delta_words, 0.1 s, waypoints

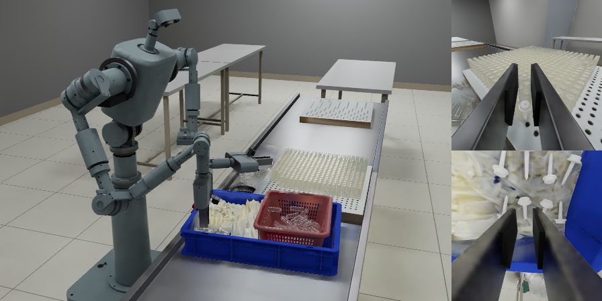R -75 803 1468, 1 100 0, -11 0 -99, 17. L 186 747 1920, 90 10 41, 41 1 -91, 14. Camera 889, 0 34 94, 100 0 0

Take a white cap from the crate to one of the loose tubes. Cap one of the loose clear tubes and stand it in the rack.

R left 3 down 2 away 1 tipaway 0 open 1 L right 1 down 1 near 2 cw 1 tipleft 1 close 14
